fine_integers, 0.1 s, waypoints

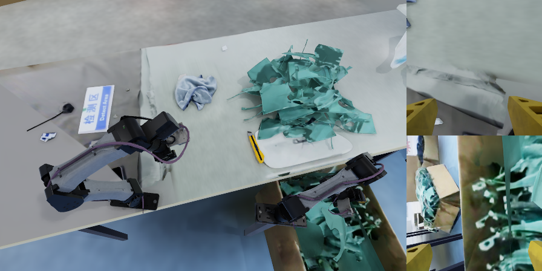R 115 -707 -101, -25 -81 -53, -10 57 -82, 79. L 156 163 262, 41 -19 -90, -84 -47 -28, 60. Camera -191 12 961, 50 3 -87, 9 -100 1
11465,-70706,-10147,-402,-25307,13474,7918,15564,16284,26164,-25535,15826,-7011,6047

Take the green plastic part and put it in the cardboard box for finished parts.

10927,-69706,-10892,-37,-25132,12783,8032,15551,16287,26158,-25582,15747,-6933,5974
